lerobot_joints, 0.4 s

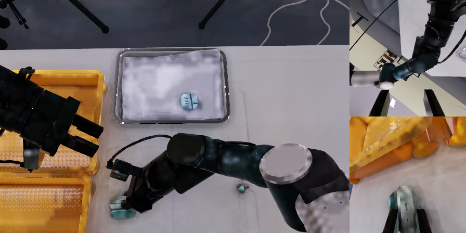R joints -78 -16 98 -49 30 -38 21, 245 115 28, -32 68 -66, 86 -9 -51, 24. L joints -63 79 -45 -96 -37 -74 138, 307 137 341, -30 -82 -49, 81 6 -59, 47. Camera 131 -6 860, 39 -1 -92, -1 -100 0
{"right_j1.pos": -77.9, "right_j2.pos": -16.0, "right_j3.pos": 98.1, "right_j4.pos": -48.7, "right_j5.pos": 30.4, "right_j6.pos": -38.3, "right_j7.pos": 20.9, "right_grip.pos": 49, "left_j1.pos": -63.1, "left_j2.pos": 78.6, "left_j3.pos": -45.3, "left_j4.pos": -95.6, "left_j5.pos": -36.7, "left_j6.pos": -74.0, "left_j7.pos": 138.2, "left_grip.pos": 96}

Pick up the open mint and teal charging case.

{"right_j1.pos": -77.7, "right_j2.pos": -17.2, "right_j3.pos": 98.3, "right_j4.pos": -51.4, "right_j5.pos": 30.4, "right_j6.pos": -35.8, "right_j7.pos": 22.0, "right_grip.pos": 0, "left_j1.pos": -63.1, "left_j2.pos": 78.6, "left_j3.pos": -45.3, "left_j4.pos": -95.6, "left_j5.pos": -36.7, "left_j6.pos": -74.0, "left_j7.pos": 138.2, "left_grip.pos": 99}
